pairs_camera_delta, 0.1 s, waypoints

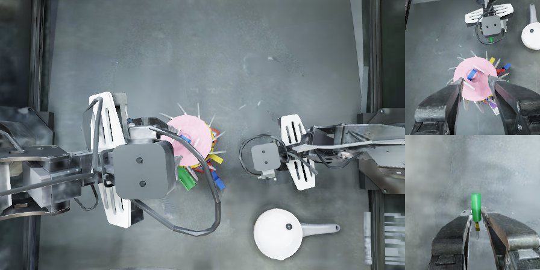R 163 51 663, -33 18 92, -19 -97 13, 11. L -41 16 396, 66 -13 74, 12 99 7, 29. Camera 721, 0 -6 -100

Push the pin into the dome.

R: position x=-7 y=+38 z=-12 rotation rx=-6.0 ry=-4.3 rz=+12.2 grip=-11 | L: position x=+1 y=+16 z=-10 rotation rx=+7.8 ry=-0.9 rz=+11.5 grip=+1
